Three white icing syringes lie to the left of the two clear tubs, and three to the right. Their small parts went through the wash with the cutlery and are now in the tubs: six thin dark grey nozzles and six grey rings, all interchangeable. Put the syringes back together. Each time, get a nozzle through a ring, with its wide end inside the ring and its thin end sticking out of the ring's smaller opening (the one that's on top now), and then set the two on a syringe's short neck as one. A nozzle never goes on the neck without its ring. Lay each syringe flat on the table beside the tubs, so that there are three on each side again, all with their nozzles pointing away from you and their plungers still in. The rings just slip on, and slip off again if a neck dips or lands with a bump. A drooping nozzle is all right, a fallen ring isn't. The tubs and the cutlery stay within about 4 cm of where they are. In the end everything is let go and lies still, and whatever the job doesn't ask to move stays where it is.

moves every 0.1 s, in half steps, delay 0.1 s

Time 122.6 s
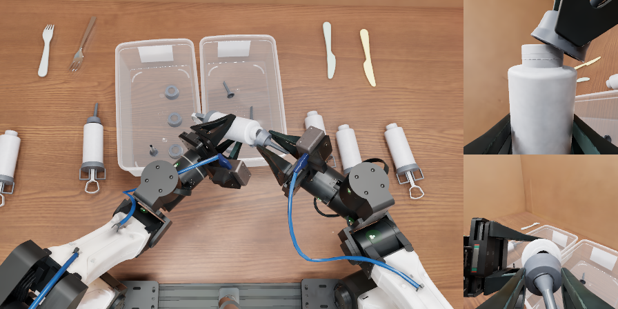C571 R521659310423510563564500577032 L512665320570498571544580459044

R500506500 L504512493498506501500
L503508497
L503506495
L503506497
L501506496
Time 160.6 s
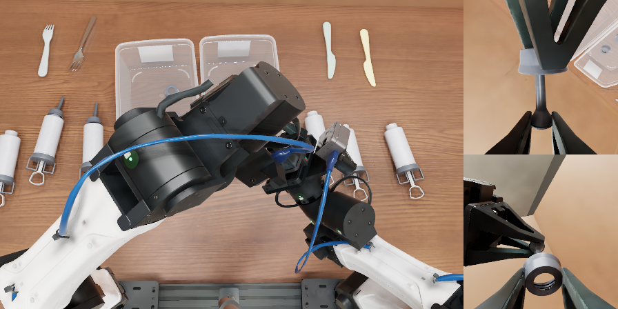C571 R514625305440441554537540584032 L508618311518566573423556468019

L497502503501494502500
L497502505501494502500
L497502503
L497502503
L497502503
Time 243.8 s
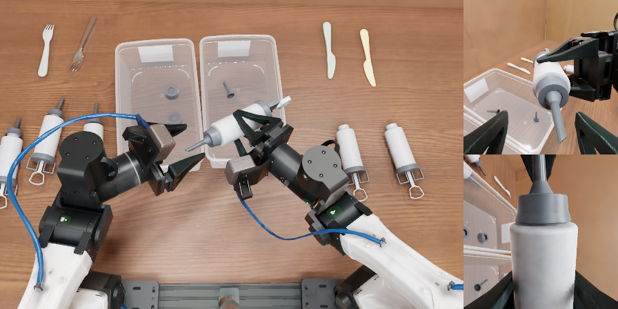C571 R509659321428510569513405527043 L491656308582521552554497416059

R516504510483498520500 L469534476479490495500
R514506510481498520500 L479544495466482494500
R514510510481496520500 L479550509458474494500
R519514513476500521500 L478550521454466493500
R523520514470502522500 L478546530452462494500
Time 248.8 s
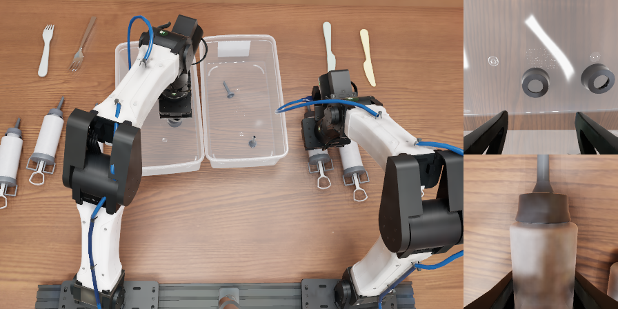C571 R561719332496598518599502512043 L478707347495600502493498600060

R506510508 L494514490493498502500
R506510508 L496510493
R507508504 L497506495
R506508499 L499502496
R505508495
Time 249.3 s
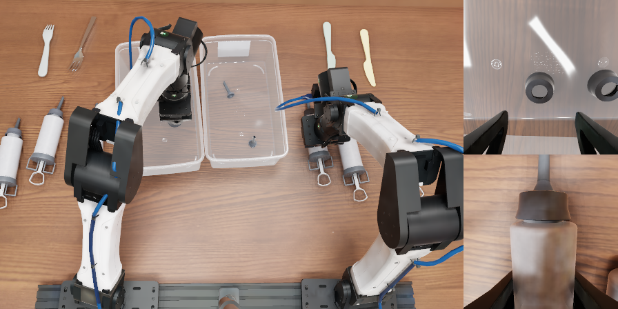C571 R561719333497598519599501512043 L477709346495600499492500600060

R505508495
R505508495
R505508495
R503508495
R504508493
R504508493
R504508493
R504508493
R504504493
R504500493
R504500493496500499522
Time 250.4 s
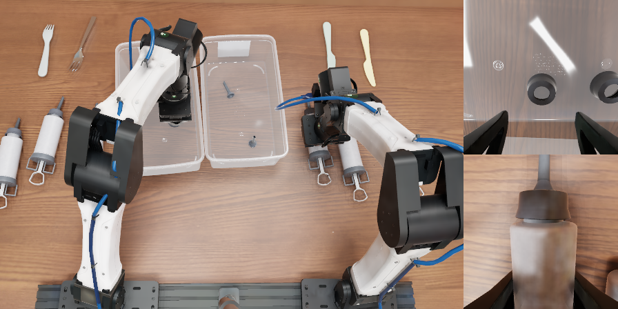C571 R561719334497598519599501512043 L477710345494600498492501600060

R504500493496500499522
R501494496498500500512
R496486501
R496486501
R495486503
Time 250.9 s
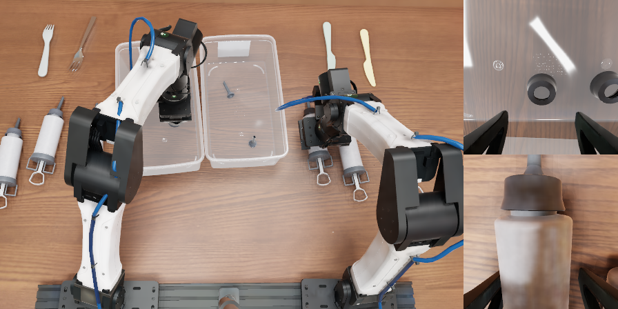C571 R562721332498599515599500511064 L477710345494600498492501600060

R495472503 L495514495
R496456501 L490532489
R495440503508498502500 L490536491
R494428509512498503500 L492522500
R495426513514498503500 L494512507507500498500
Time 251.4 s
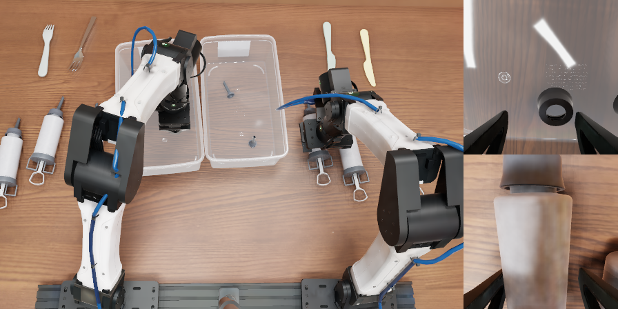C571 R563718329499599511599500511064 L476716342493600495492504600060

R494440515514498503500 L496506509507500498500
R493450511512498503500 L496504509
R494454509510498502500 L497502512
R494452509512498503500 L497504512
R495450513512498503500 L497506512
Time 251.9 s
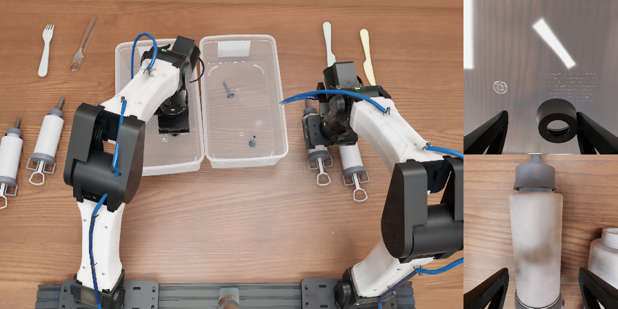C571 R563712329499599512599500511064 L475719341494600496491504600060

R493452511512498503500 L498508510
R493460511512498503500 L499506514
R493468511512498503500 L500506516
R494472509510498502500 L499506514
R494472509510498502500 L499506514
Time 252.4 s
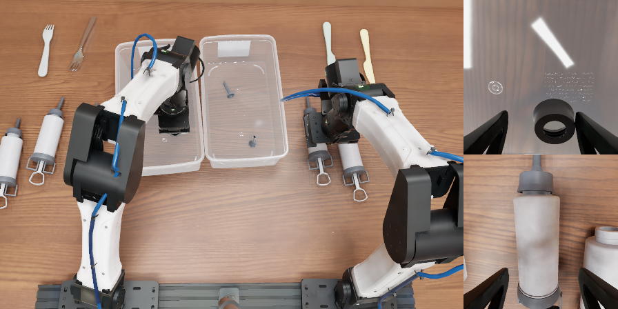C571 R563709329499599513599500511064 L475720342494600497491502600060

R494472509510498502500 L498506516
R494472509510498502500 L501506515
R494476509507498504500 L501506515
R494486507 L501506515
R495496503 L499504512
L501504506
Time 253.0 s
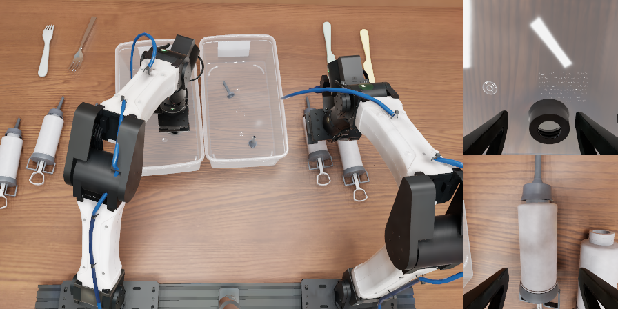C571 R563706331498599517599500511064 L475720343494600498491501600060

L500504502
hold
hold
hold
hold
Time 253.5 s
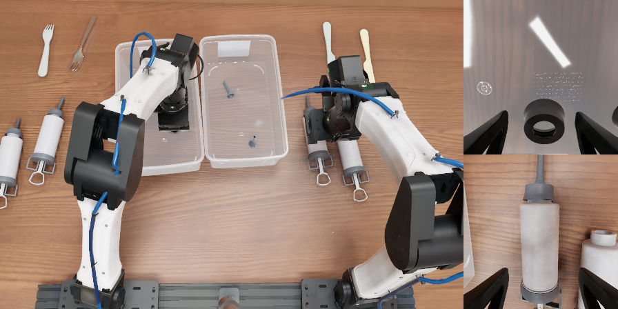C571 R562706331497599517599501512064 L475720344494600499492501600060

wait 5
L500504498498500500494
L500504498498500500494
L500502498498500500488
L501502494498500501488
L501502494498500501488
L501502494498500501488
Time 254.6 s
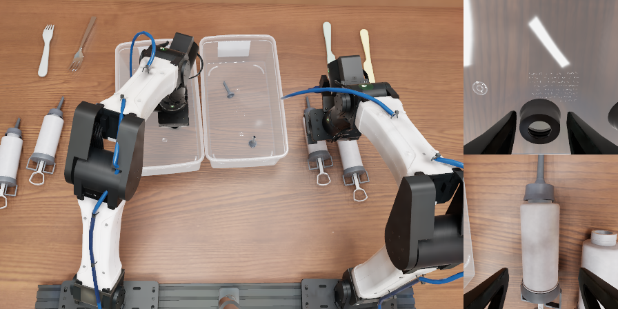C571 R562706331497599517599501512064 L475720345495600499491500600043

L501502494498500501488
L501502496500500500488
L501502496500500500488
L501502494498500501489
L500502492498500501494
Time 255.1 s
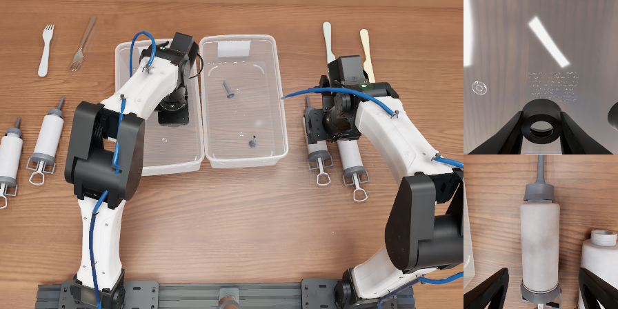C571 R562706331497599517599501512064 L475720345495600499491500600032

L501502496500500500494
R490482508502498500500 L503478497500500500494
R478466515506494501500 L502454492498500501504
R456440530511490505494 L505416497504502501500
R439424539515486506494 L509382513515504497500
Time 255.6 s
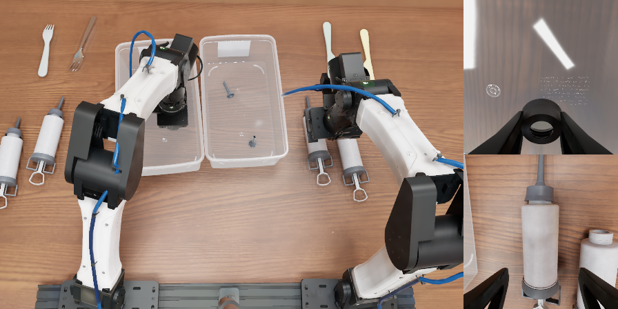C571 R562703331497599517599501512062 L474719342493600494491506599032

R424430541515484508488 L513370522532510495500
R420442540515484508490 L515364522544516496500
R426460532509488506495 L515368516546518497500
R423484529505488505490 L509384506545520501500
R418504532501490504494 L504404499543520502500
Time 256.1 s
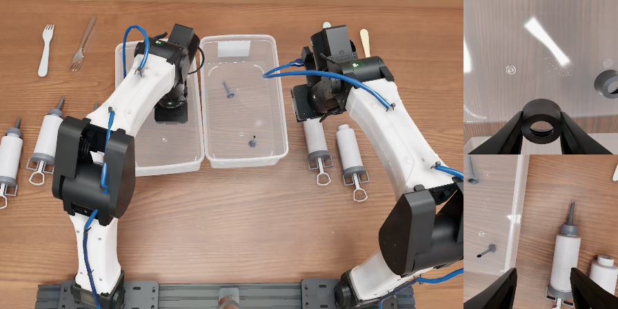C571 R548688339491595528597502524047 L476706342494600505497495600032

R416520531497492503495 L503410495540522504500
R416536533495492503489 L505408495542522504500
R418544534496494501494 L505406495544522505500
R422548533496494501500 L503408495542520504500
R427560536496494501496 L502410492542520504500
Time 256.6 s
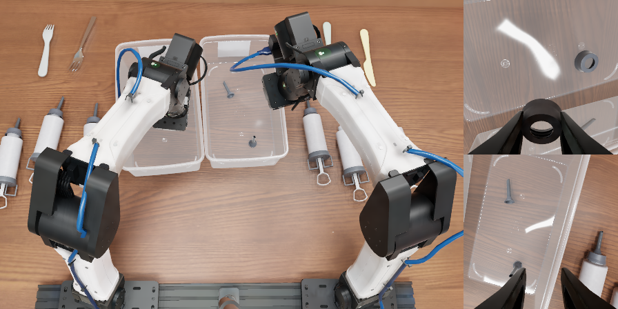C571 R532688346486595530594503533033 L477698340495597525509475596032

R433570539498496501500 L502414492544520505500
R435578538496496501500 L502416490544520507500
R439586532494496499500 L502414490544520507500
R439588532494496499500 L503412488546520505500
R450578527494496499500 L500418490542518504500
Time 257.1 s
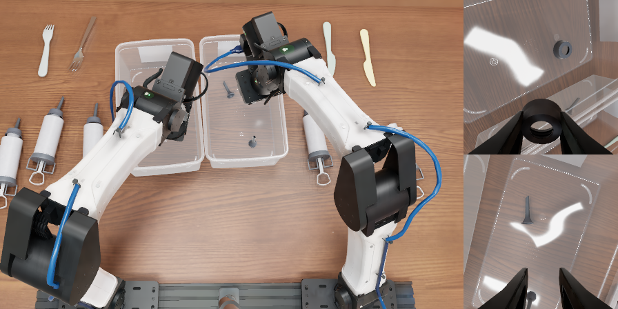C571 R520697353484594530592504539030 L479691338498589546521456587032

R455576524494496499500 L501414486546520505500
R457572523 L502412482550522506500
R468560515 L504408476553524509500
R476548505 L504404476555524509500
R485534501 L502406474555524509500
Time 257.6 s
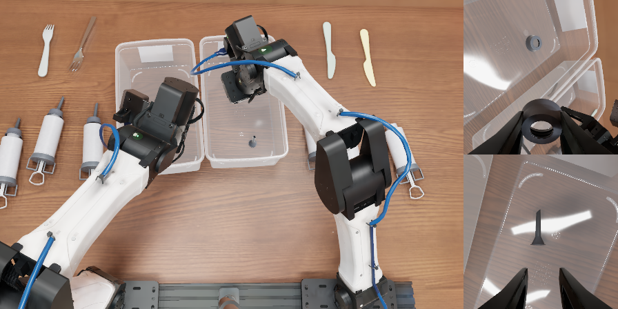C571 R514706358483594528591504541030 L481682335505574567533435568032

R487530503 L501412471553524509500
R487532501 L501412469553522509500
R487532501 L503414470555522509500
R490530498 L504414468555522509500
R495520497 L505418464555520511500
